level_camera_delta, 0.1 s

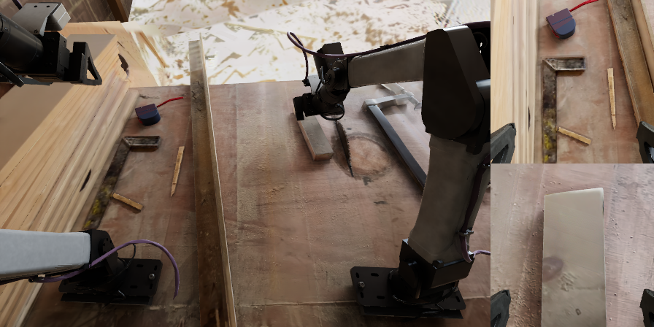R 197 499 556, -7 88 48, 99 -1 16, 88. L -330 245 378, 1 85 52, 100 1 -4, 89. Camera 562, -2 81 59, 100 2 0

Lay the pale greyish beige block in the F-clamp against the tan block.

R500508503500501500501 L500500500500500500499
